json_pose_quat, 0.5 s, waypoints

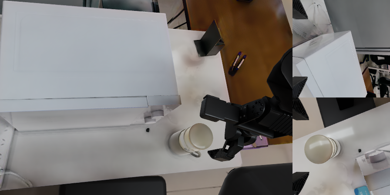R 247 -147 240, 0 0 -100, 97 -24 0, 100. L 265 450 343, 77 -29 -57, -34 -94 1, 108. Camera 123 218 849, 32 -25 -91, 1 -96 27
{"right": {"position": [0.247, -0.147, 0.240], "rotation": [0.000, 0.787, 0.616, -0.002], "gripper": 0.100}, "left": {"position": [0.265, 0.450, 0.343], "rotation": [0.084, 0.872, -0.152, 0.458], "gripper": 0.108}}

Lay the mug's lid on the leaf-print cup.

{"done": true}
